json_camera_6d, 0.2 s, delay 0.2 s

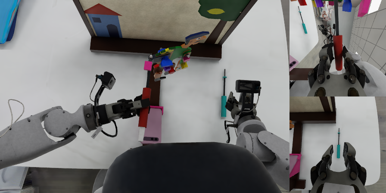R 323 -6 934, 2 -61 79, 100 5 1, 32. L 4 20 765, 97 -25 3, -2 -21 -98, 26. Camera 1072, 0 -17 -99
{"right": {"position": [0.323, -0.006, 0.934], "rotation": [0.046, -0.789, -0.612, 0.999, 0.051, 0.010], "gripper": 0.032}, "left": {"position": [0.004, 0.020, 0.765], "rotation": [-0.245, -0.947, 0.207, -0.024, -0.207, -0.978], "gripper": 0.026}}

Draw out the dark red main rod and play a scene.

{"right": {"position": [0.323, -0.006, 0.934], "rotation": [0.047, -0.790, -0.611, 0.999, 0.051, 0.011], "gripper": 0.034}, "left": {"position": [0.007, 0.025, 0.763], "rotation": [-0.250, -0.944, 0.213, -0.030, -0.212, -0.977], "gripper": 0.000}}
